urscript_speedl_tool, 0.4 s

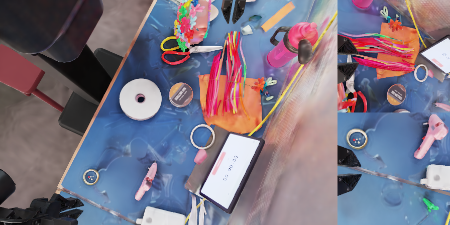R -277 775 -153, 27 96 -4, -13 0 -99, 12. L 195 690 426, 1 82 -57, -100 0 -1, 14. Camera 875, 0 98 18, 100 0 0

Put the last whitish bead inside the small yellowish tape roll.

speedl(in_tool([0.007, 0.022, -0.011, 0.00, 0.07, 0.01]), a=5) # right
rq_move(223) # right
speedl(in_tool([0.000, 0.000, 0.000, 0.00, 0.00, 0.00]), a=5) # left
rq_move(218) # left
